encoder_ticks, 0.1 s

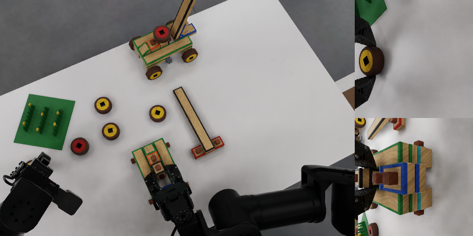R joints -25 -32 69 -122 105 -16 84, 382 -29 75, 71 0 -71, 1 100 0, 31. L joints -64 48 -93 -86 -54 0 -60, 553 298 11, 43 24 -87, -50 87 0, 51. Camera 221 -8 1004, 28 -13 -95, -43 -90 0
1767,1683,2830,659,3241,1865,3000,31,1316,2589,994,1067,1439,2044,1363,51

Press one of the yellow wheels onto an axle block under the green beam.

1771,1684,2826,661,3243,1862,2997,0,1316,2589,994,1067,1438,2043,1364,11
